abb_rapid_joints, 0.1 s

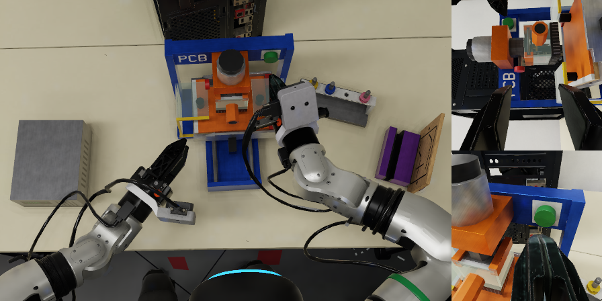R joints -73 -65 74 -18 90 -4 -42, 400 -61 193, 93 31 -19, 31 -95 1, 0. L joints -34 75 -61 -32 25 18 25, 305 82 145, 80 -60 1, 2 1 -100, 41. Camera 70 13 938, 28 0 -96, 0 -100 0
T_ROB_R: MoveAbsJ [-73.2,-64.6,74.2,-18.1,90.3,-4.2,-42.2], vmax, fine, tool0;
T_ROB_R: g_MoveTo 0.0;
T_ROB_L: MoveAbsJ [-34.3,75.0,-61.2,-32.3,24.5,18.2,24.5], vmax, fine, tool0;
T_ROB_L: g_MoveTo 41.2;

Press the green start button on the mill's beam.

T_ROB_L: MoveAbsJ [-32.7,77.8,-60.7,-33.1,22.7,16.5,26.2], vmax, fine, tool0;
T_ROB_L: g_MoveTo 42.3;
